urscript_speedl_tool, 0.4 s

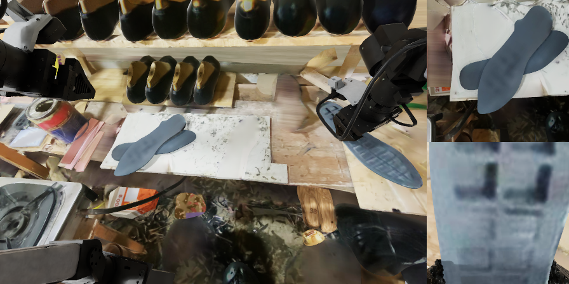R 284 445 309, 1 99 16, 90 -8 43, 59. L -299 245 300, 9 89 45, 98 0 -19, 94. Camera 556, -9 82 56, 99 11 0

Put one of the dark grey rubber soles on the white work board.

speedl(in_tool([0.125, -0.160, 0.004, 0.14, 0.03, -1.20]), a=5) # right
rq_move(202) # right
speedl(in_tool([0.000, 0.000, 0.000, 0.00, 0.00, 0.00]), a=5) # left
rq_move(0) # left
